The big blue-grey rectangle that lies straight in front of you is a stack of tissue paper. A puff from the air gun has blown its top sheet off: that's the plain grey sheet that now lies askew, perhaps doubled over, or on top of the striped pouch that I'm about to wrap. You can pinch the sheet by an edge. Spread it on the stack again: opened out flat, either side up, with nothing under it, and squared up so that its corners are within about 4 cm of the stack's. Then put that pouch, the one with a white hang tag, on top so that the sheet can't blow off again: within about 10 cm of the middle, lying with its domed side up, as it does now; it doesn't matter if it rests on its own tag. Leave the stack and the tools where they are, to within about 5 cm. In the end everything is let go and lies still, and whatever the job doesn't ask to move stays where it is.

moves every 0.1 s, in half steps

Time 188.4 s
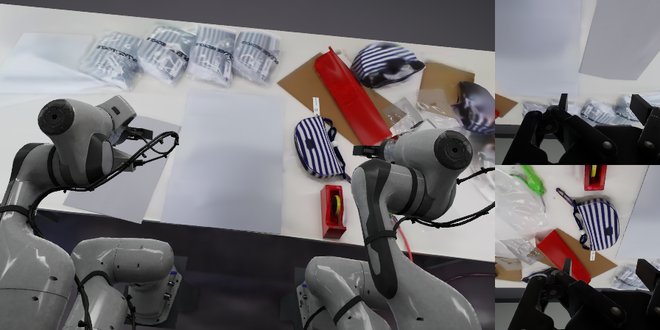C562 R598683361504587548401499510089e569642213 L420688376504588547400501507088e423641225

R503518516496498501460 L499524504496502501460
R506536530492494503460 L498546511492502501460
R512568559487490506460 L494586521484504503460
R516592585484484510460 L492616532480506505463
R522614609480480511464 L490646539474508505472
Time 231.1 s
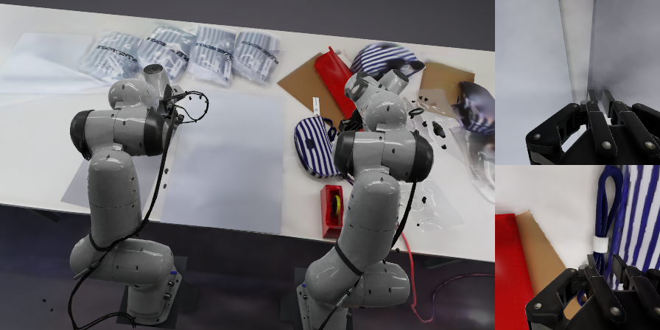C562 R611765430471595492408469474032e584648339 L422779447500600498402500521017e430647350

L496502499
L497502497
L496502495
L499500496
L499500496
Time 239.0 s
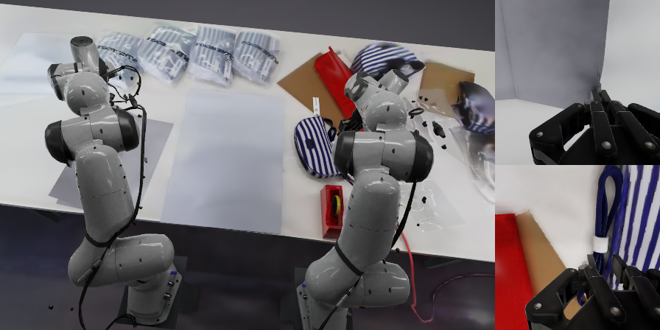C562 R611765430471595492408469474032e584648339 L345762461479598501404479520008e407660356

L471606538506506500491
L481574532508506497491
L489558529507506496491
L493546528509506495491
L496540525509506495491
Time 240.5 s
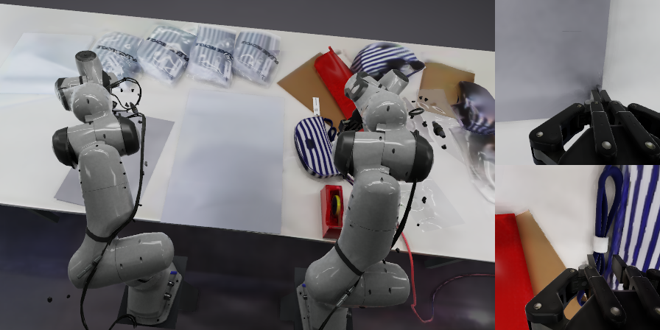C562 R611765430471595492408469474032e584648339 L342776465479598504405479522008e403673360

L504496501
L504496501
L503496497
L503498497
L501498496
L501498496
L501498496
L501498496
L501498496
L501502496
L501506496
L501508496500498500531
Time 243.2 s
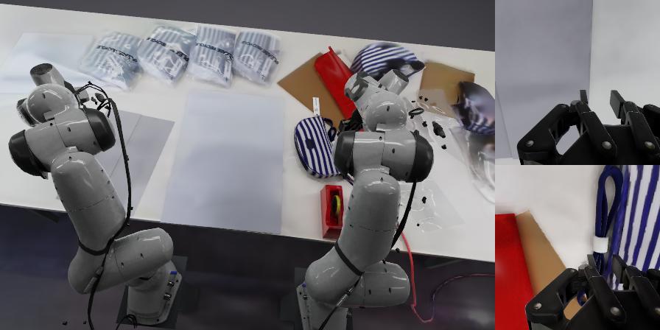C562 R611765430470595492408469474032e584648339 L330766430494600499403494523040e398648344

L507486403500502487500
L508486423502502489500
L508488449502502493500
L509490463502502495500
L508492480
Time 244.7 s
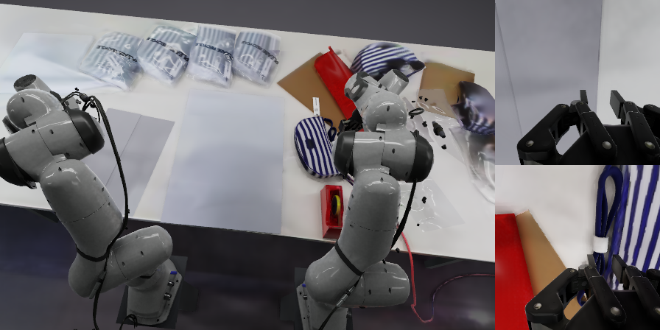C562 R611765430470595492408469474032e584648339 L330764416500600500403500524040e397640336

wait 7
L496518501
L496534499
L493552498
L493562498
L491560499
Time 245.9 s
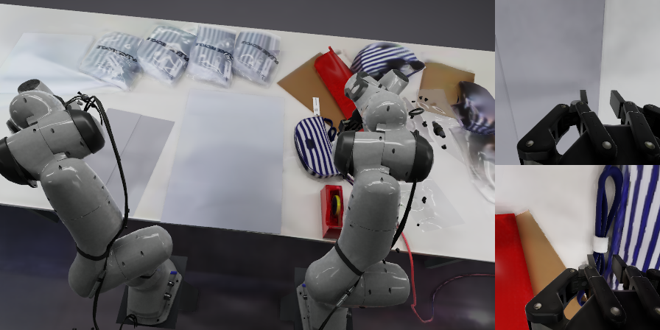C562 R611765430470595492408469474032e584648339 L330769416499600500403500524040e396642338

L492548503
L495538504
L496530506
L496526508
L496524508
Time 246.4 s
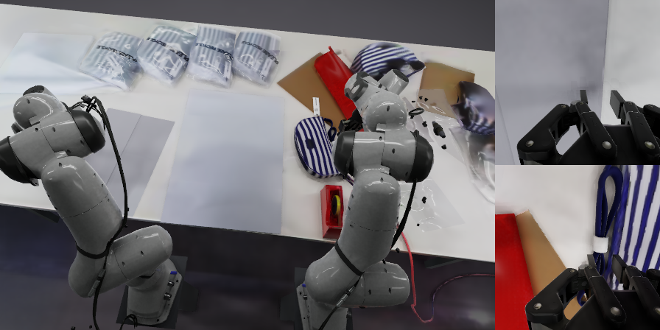C562 R611765430470595492408469474032e584648339 L330775415499600499403500524040e394644340

L496526506
L494526506
L494526506
L494520508499500498460
L494514508501500497460
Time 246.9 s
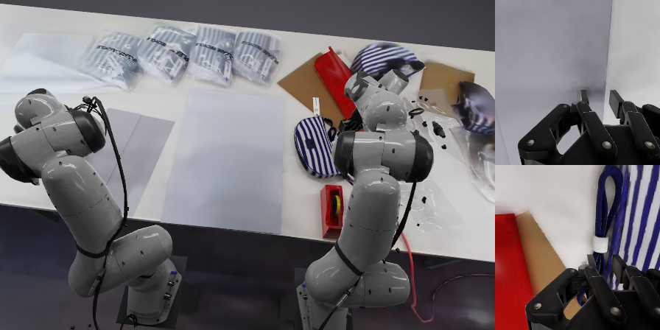C562 R611765430470595492408469474032e584648339 L330778415500600499403500524033e394646341

L495510510502500499462
L493508511502500499472
L493508511500500500481
L494508508500500500490
L494508508500500500492
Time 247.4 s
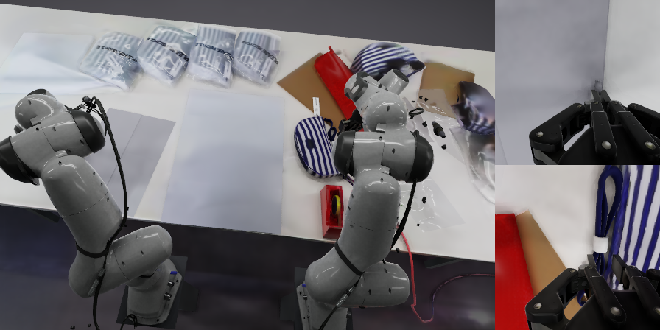C562 R611765430470595492408469474032e584648339 L330779415500600500403500523008e393646341

L496506506500500500492
L498504505500500500492
hold
hold
hold
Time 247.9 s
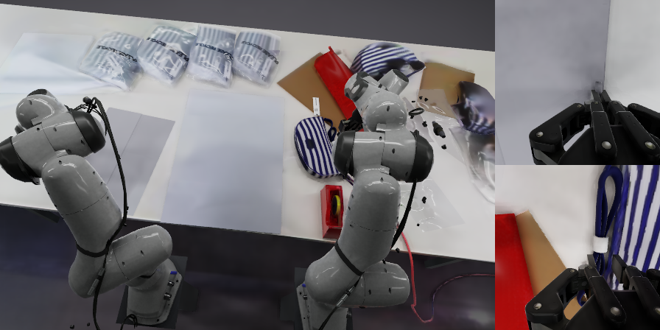C562 R611765430470595492408469474032e584648339 L329780416500600500403500524008e393647341

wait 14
L503484497
L507470496
L513444494
L518422492
L521416488
L525418485
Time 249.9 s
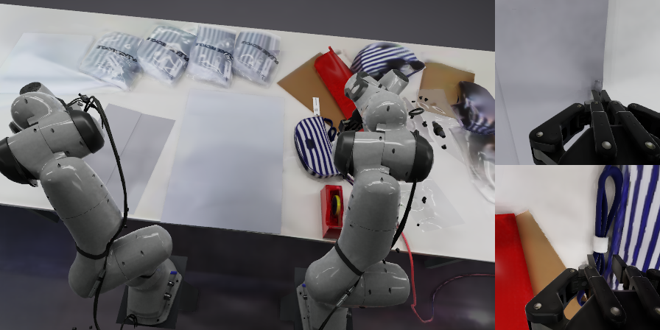C562 R611765430470595492408469474032e584648339 L330772417500600501403500524008e394644339

L522434484
L519448481
L513466481
L508478480495498504492
L504488482495498504492
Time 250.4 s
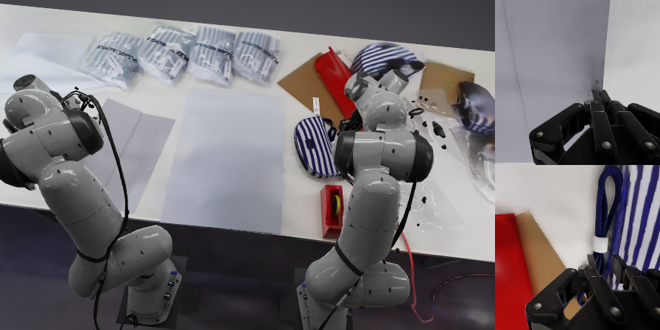C562 R611765430470595492408469474032e584648339 L333762417502600502403501524008e397638335

L502492482495498504492
L501494485495498504492
L499494485495498504492
L500494487495498504492
L500494487495498504492
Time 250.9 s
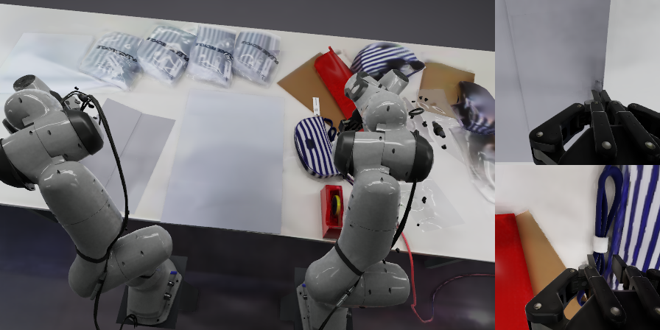C562 R611765430470595492408469474032e584648339 L333762416502600502403502524008e397638335

L500494487495500504492
L499496490495500504492
L500498494
hold
hold
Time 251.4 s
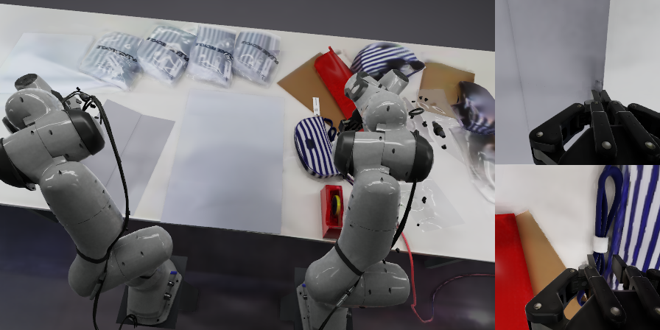C562 R611765430470595492408469474032e584648339 L334761415500600499403500524008e399637334

hold
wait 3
L508478499501500502492
L520454497501500504492
L542414492503500508492
L559380486503500509492
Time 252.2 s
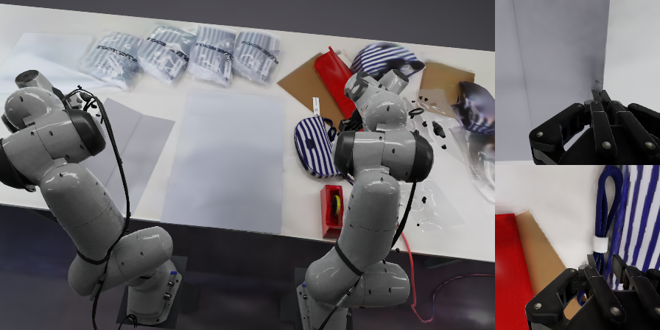C562 R611765430470595492408469474032e584648339 L336755415497600499403498524008e401634331

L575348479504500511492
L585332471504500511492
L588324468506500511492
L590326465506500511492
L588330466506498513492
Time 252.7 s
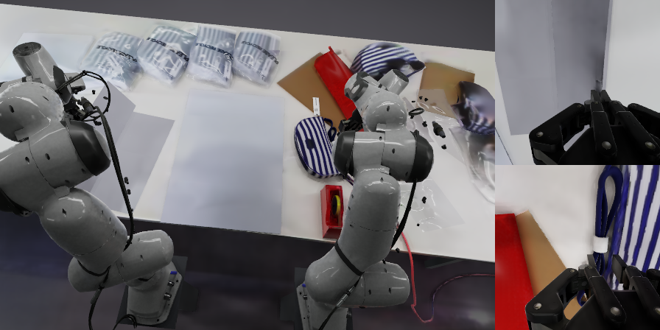C562 R611765430470595492408469474032e584648339 L350724412489599501403489524008e413621313

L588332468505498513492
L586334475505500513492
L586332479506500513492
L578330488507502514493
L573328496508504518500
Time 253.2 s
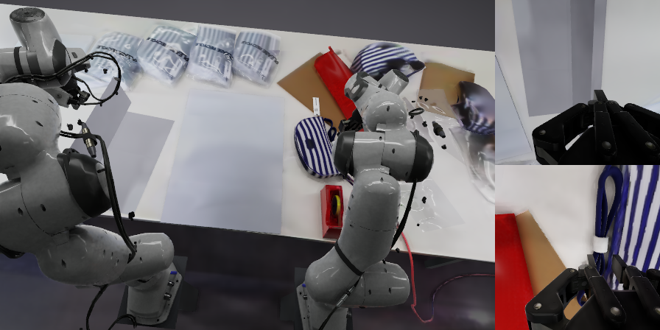C562 R611765430470595492408469474032e584648339 L363696408482598504404481523000e421616295

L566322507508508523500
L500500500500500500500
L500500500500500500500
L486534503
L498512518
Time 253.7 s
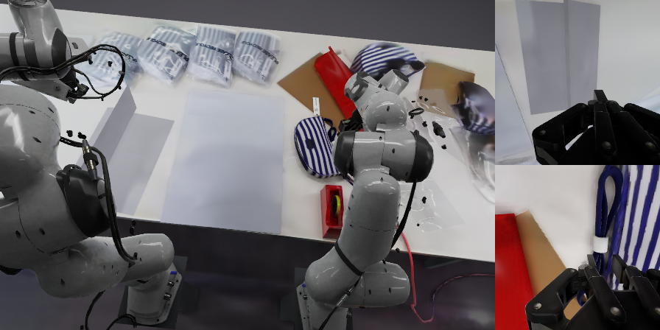C562 R611765430470595492408469474032e584648339 L368683404476597503406476523000e423615288

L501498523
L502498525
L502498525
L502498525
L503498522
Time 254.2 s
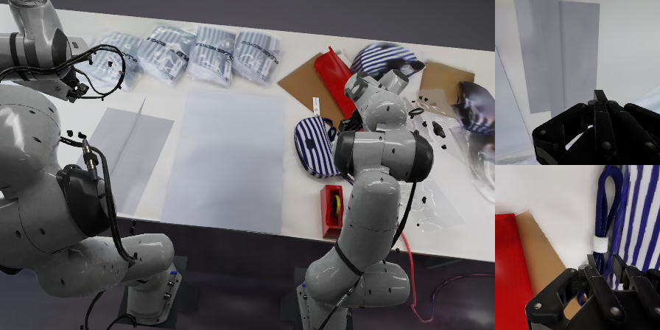C562 R611765430470595492408469474032e584648339 L368683405476597505406476523000e423615288

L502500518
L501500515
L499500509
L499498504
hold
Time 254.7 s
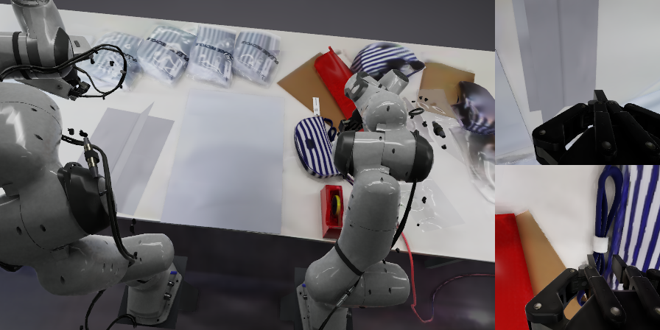C562 R611765430470595492408469474032e584648339 L368683407476597506406475523000e423615289

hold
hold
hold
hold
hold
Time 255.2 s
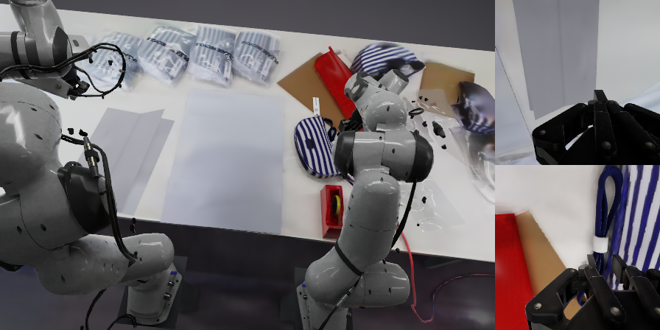C562 R611765430470595492408469474032e584648339 L368683407476597506406476523000e423615289

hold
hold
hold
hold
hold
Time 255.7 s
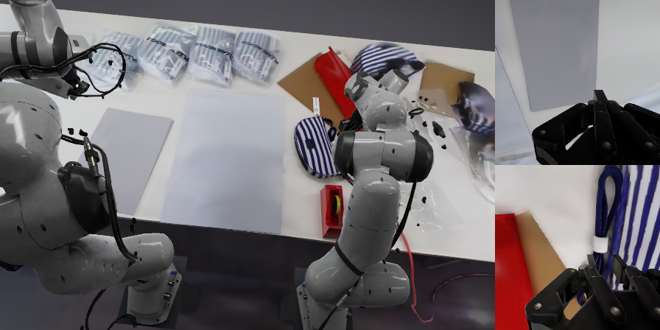C562 R611765430470595492408469474032e584648339 L368683407476597506406476524000e423615289

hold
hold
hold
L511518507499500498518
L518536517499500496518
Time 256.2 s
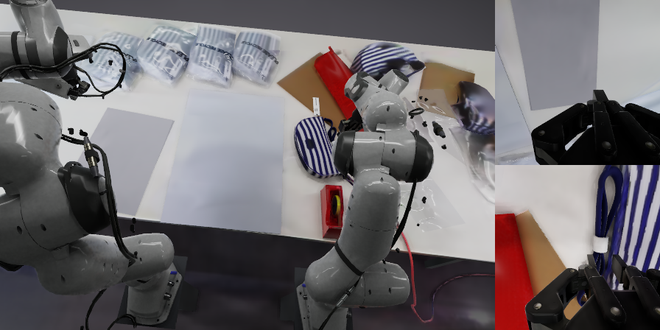C562 R611765430470595492408469474032e584648339 L369683407477597506406476524007e423615290

L535568535498500494515
L547596550499498492507
L558620565499498492500
L563634574501496491500
L567638579501494491500
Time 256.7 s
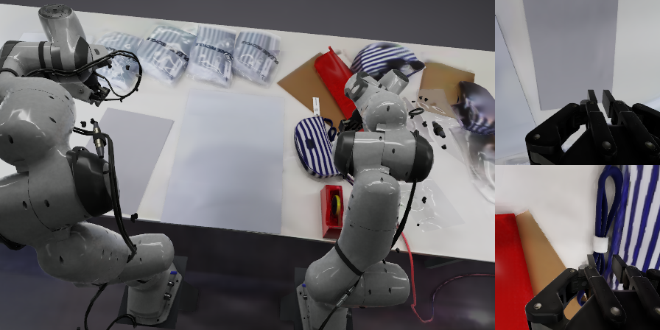C562 R611765430470595492408469474032e584648339 L377698414482598503405482526018e422616297

L570638580503494490500
L570636580503494490500
L570634580503494490500
L567632579501494491500
L568632580501494491500
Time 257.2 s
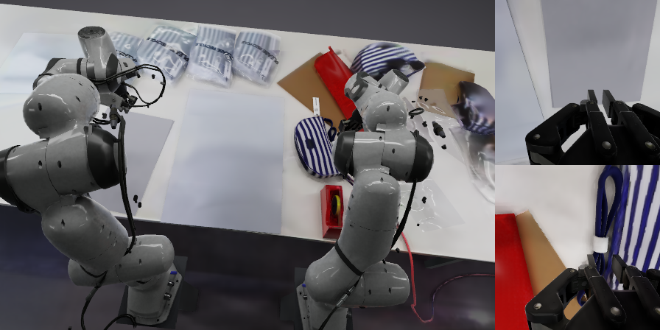C562 R611765430470595492408469474032e584648339 L391726427490600502404490525018e421621315

L565630586501494491500
L566630589503494490500
L567630591503494490500
L567632591501494491500
L563626586502494493500
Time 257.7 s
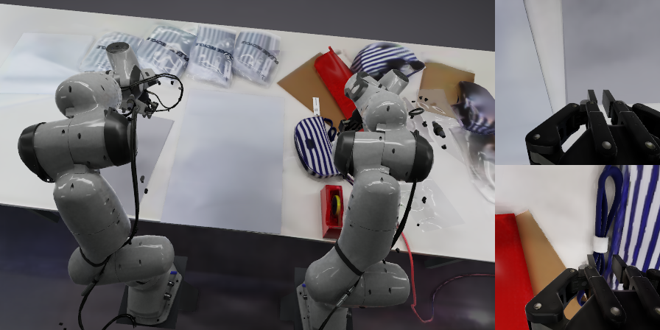C562 R611765430470595492408469474032e584648339 L403747438498600501403497524018e420629331

L560620583502494495500
L554606572503494497500
L549592564
L541576553503496501500
L537564547505496502500
